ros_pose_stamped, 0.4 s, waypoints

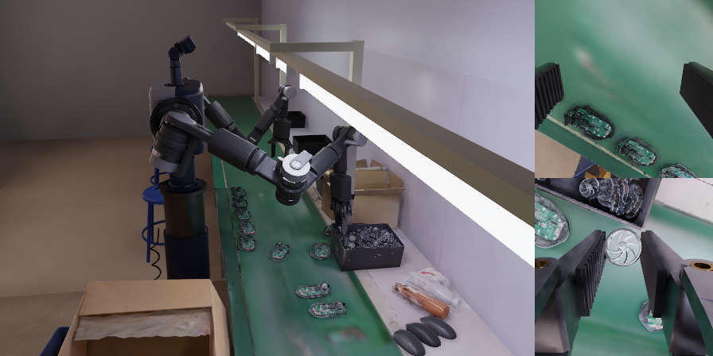R 549 -316 174, 7 -1 -100, 32 -95 3, 24. L 449 407 198, -6 -2 -100, 65 -76 -2, 74. Camera 83 -1769 904, 13 93 -34, 99 -14 0
right_pose: {position: {x: 0.5494, y: -0.3156, z: 0.1739}, orientation: {x: 0.986, y: 0.160, z: 0.035, w: 0.010}}
right_gripper: {position: 0.0240}
left_pose: {position: {x: 0.4494, y: 0.4069, z: 0.1976}, orientation: {x: -0.938, y: -0.344, z: 0.033, w: 0.001}}
left_gripper: {position: 0.0745}

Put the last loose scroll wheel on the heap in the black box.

right_pose: {position: {x: 0.5620, y: -0.3087, z: 0.1753}, orientation: {x: 0.985, y: 0.169, z: 0.043, w: 0.006}}
right_gripper: {position: 0.0183}
